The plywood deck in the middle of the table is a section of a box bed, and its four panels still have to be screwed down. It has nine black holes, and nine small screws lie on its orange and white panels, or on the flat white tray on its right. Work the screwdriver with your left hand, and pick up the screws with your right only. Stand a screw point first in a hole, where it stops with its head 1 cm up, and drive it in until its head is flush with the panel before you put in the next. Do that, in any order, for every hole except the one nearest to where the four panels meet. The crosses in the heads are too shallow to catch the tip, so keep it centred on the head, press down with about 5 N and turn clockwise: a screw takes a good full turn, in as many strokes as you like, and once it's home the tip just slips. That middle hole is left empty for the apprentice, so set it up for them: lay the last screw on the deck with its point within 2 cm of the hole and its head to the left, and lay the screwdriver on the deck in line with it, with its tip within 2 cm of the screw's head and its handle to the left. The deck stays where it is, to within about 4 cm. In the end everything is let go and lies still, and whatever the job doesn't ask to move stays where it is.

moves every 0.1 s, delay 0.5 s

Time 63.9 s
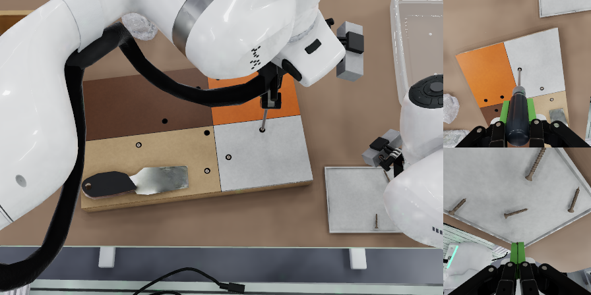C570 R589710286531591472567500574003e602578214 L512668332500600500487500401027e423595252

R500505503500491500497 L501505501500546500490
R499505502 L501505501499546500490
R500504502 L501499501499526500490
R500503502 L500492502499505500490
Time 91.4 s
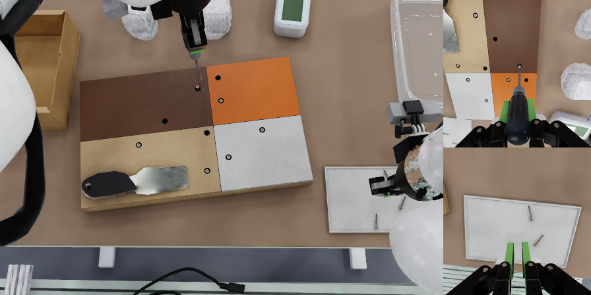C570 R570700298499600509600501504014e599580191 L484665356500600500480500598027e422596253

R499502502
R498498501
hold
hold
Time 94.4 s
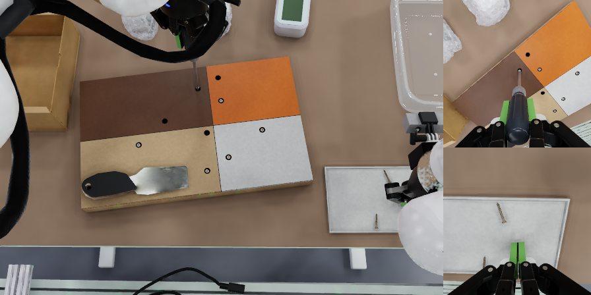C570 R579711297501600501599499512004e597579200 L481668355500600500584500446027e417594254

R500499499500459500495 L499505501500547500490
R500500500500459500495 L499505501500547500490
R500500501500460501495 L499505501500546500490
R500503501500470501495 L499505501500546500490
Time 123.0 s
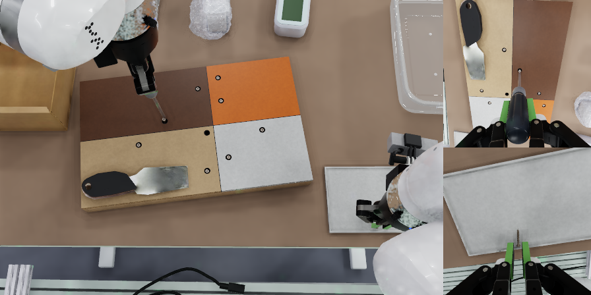C570 R566710287500600500599500484015e598580191 L464666338500600500475500597027e405584234

R500501501501500499485 L500504502500546500490
R500501501501500499485 L500504502499546500490
R501501500501500500487 L500505502499546500490
R501501500500500500495 L501505502499545500490
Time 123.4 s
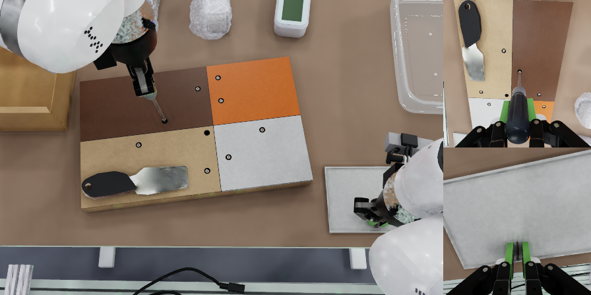C570 R566714288500600500599500484015e597579197 L464667338500600501482499598027e405584234

R501501500500500500495 L501504502499545500490
R501501500500500500495 L501504502499546500490
R495487502500504500495 L501505502499546500490
R490474505500508500495 L501505501499546500490
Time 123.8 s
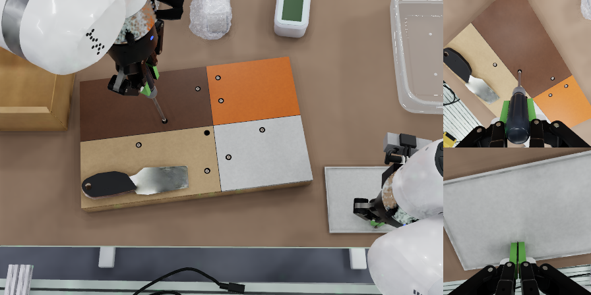C570 R566714288500600501599500484004e597579198 L464667338500600501549499587027e405584234

R470463513500517500495 L501505501499546500490
R456465518499525500495 L501505501499546500490
R446476523499525500495 L501505500499546500490
R446482525499523500495 L501505500499546500490
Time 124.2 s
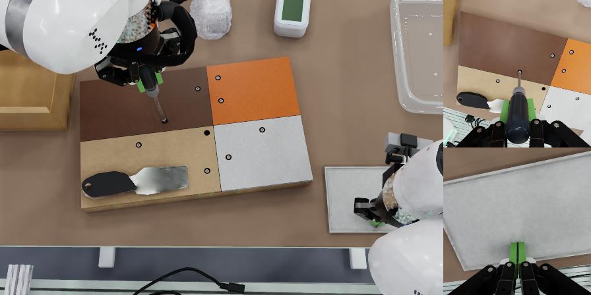C570 R566714288500600501598500482004e597579197 L465667338500600501594500535027e406584234

R446486525499520500495 L501505500499545500490
R445488525499519499495 L500505499499545500490
R444491526500519499495 L500505499499546500490
R444493526500518499495 L499505499499546500490
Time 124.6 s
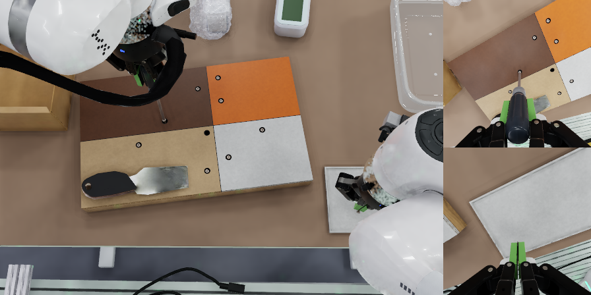C570 R553701294500600501590501456004e595579197 L465667338500600500594500465027e406584235

R454495521500515499495 L499504499499546499490
R464496518500512499495 L499504499499546500490
R482498509500506499495 L499505498499546500490
R493498502 L499505498500546500490
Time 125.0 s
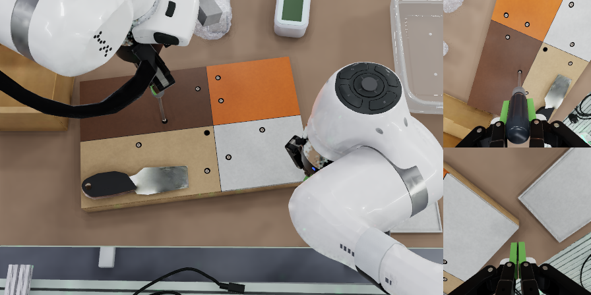C570 R531696305500600500572501430004e589579213 L465668338500600500549500413027e406584235

R501497499 L498505499500545500490
R500497500 L498505499499545500490
R500498499 L498505500499546500490
L497504500499546500490
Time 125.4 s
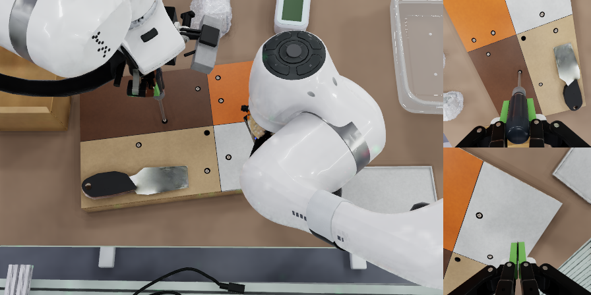C570 R514695314500600500557500418004e585582229 L465668338500600500480499402027e406584234

L498498500499525500490
L499492500500505500490
L501492500500480500490
L502496499500459500490
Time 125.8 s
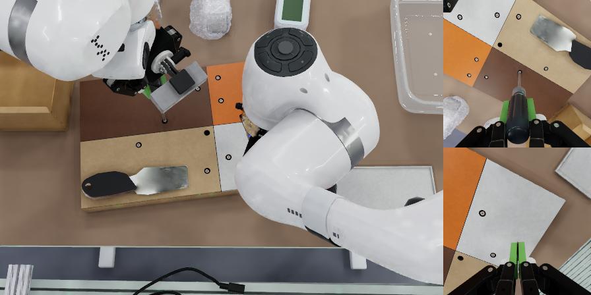C570 R513695314501600500556500417004e584582230 L465668337499600500421499439027e405584234

L502501500499453500490
L503501501499454500490
L503500502500454500490
L502500501500454500490
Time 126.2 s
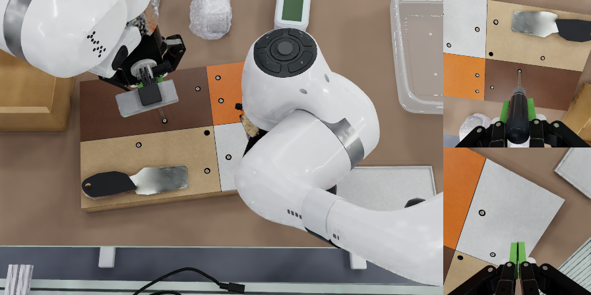C570 R513695314501600500556500417004e584582230 L465667338500600500408500460027e405584233

L502500501500454500490
L501501501500454500490
L501501501500454500490
L501501501500454500490
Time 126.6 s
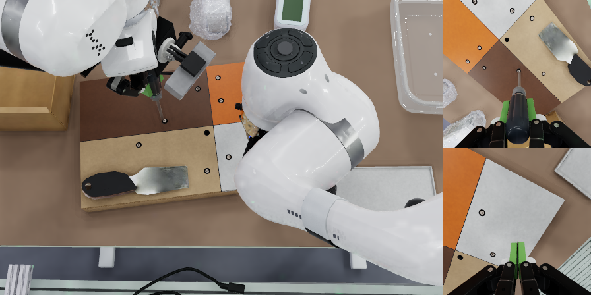C570 R513695314501600500556500417004e584582230 L465666337500600499455499411027e405584233

L500500501500454501490
L500500501500454501490
L500500500500454501490
L499500501500454500490
